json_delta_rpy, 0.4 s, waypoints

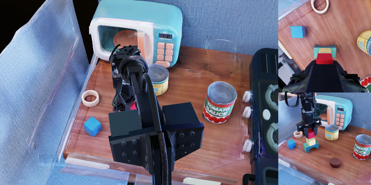R 323 125 88, 0 0 -100, 88 -48 0, 29. Camera -108 13 730, 58 12 -80, 21 -98 0

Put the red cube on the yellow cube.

{"arm": {"position": {"x": 0.5, "y": -2.4, "z": -6.6}, "rotation": {"roll": 0.4, "pitch": 0.6, "yaw": 0.2}, "grip": 0.00}}
